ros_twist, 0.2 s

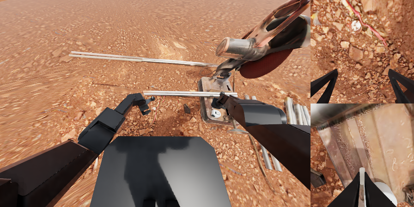R 577 -490 109, 17 -8 -98, -44 -90 0, 8. L 539 113 138, 6 -11 -99, -88 -47 -1, 100. Base. Camera 217 24 793, 49 0 -87, 1 -100 0

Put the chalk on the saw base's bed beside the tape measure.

right_twist: {linear: {x: 0.001, y: -0.006, z: -0.022}, angular: {x: -0.03, y: -0.01, z: -0.02}}
right_gripper: {position: 0.000}
left_twist: {linear: {x: -0.001, y: 0.001, z: -0.024}, angular: {x: 0.00, y: 0.00, z: 0.00}}
left_gripper: {position: 0.099}
cmd_vel: {linear: {x: 0.000, y: 0.000}, angular: {z: 0.00}}
